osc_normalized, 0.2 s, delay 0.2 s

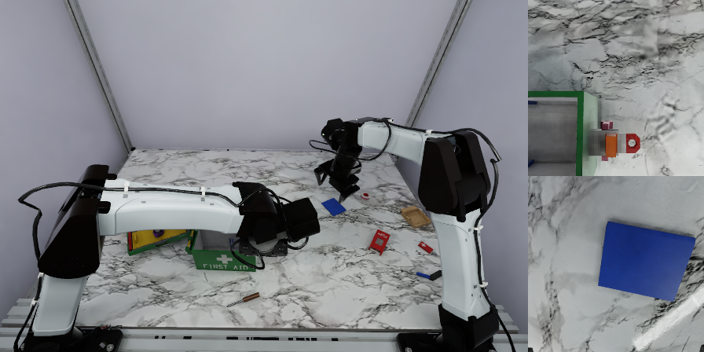R 421 -218 79, 14 8 -99, -78 -60 -16, 86. L 200 -5 112, 50 -1 -86, -2 -100 0, 16. Camera -175 -1 643, 76 0 -65, 1 -100 1

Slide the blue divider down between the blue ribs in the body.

[0.024, -0.014, -0.009, -0.006, 0.029, -0.049, -0.81, 0.003, 0.001, 0.005, 0.008, 0.001, 0.000, 0.67]
